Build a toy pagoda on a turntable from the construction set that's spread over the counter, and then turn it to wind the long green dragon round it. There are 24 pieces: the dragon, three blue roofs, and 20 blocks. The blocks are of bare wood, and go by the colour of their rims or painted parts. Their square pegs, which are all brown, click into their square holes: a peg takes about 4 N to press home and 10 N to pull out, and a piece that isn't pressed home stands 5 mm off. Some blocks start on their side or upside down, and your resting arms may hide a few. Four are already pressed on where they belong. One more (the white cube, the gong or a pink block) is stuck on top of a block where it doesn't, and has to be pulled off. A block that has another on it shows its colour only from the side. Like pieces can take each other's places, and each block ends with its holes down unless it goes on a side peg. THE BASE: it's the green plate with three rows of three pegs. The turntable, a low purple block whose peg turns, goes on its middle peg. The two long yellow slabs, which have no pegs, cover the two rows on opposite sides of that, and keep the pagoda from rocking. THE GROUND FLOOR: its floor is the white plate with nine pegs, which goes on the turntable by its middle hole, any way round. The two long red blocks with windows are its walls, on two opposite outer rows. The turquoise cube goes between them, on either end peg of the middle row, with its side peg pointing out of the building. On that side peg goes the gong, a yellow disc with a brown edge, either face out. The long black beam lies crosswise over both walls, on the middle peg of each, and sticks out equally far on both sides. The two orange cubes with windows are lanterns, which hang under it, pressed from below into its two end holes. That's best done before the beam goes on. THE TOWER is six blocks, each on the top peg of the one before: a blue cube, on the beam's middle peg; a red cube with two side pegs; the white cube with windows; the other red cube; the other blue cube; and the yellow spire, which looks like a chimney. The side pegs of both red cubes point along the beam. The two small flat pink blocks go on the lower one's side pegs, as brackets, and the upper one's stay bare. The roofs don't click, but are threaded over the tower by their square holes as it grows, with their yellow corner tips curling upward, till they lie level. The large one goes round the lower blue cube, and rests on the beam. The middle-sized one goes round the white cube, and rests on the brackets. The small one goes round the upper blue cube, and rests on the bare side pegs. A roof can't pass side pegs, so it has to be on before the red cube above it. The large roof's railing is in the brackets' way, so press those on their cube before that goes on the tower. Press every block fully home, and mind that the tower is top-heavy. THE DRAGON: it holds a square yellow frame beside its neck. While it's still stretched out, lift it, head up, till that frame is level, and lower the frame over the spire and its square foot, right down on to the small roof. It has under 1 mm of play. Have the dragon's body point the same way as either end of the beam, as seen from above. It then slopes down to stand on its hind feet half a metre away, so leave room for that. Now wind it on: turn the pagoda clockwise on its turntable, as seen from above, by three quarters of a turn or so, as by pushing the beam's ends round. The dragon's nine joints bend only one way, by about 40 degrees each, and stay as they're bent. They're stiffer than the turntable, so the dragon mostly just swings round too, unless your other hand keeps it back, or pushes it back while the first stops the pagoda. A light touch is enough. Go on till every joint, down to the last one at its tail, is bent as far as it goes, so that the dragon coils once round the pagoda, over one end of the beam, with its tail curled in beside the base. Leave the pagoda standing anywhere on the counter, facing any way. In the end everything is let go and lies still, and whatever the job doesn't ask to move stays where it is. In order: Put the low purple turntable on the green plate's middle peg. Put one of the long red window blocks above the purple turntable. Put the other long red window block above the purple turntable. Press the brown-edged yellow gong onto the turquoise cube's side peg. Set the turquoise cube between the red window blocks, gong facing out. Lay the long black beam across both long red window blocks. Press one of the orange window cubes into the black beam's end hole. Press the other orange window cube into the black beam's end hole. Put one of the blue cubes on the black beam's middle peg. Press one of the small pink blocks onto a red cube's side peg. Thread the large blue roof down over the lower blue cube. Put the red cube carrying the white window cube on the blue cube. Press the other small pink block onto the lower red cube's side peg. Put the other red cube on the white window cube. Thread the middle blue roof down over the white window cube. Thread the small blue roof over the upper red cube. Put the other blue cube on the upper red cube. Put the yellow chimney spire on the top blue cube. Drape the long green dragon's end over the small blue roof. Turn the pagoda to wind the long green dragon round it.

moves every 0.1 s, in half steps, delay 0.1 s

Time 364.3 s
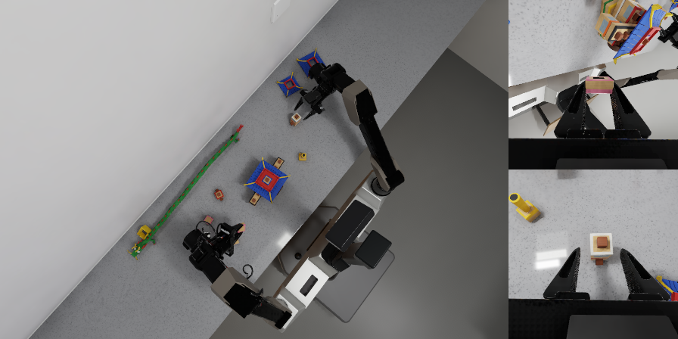C581 R550809359441564451436500577056 L490785240558565549506437577031

R487544488499494499500
R485542484499492499500
R485534486499494499500
R489526491
